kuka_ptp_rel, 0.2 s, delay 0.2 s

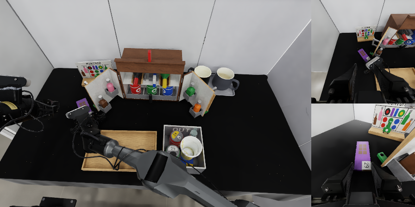R joints 65 158 -135 -56 34 69, 376 266 17, 72 45 -53, 54 -84 2, 48. L joints -4 58 -53 1 44 -2, 298 298 225, 68 -2 -73, -2 -100 0, 45. Camera 21 -49 638, 57 1 -82, 2 -100 0

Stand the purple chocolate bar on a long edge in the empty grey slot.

R: PTP_REL {A1 -0.03, A2 -1.63, A3 -0.40, A4 2.38, A5 1.14, A6 -2.94}
R: GRIP(38.8)
L: GRIP(45.7)
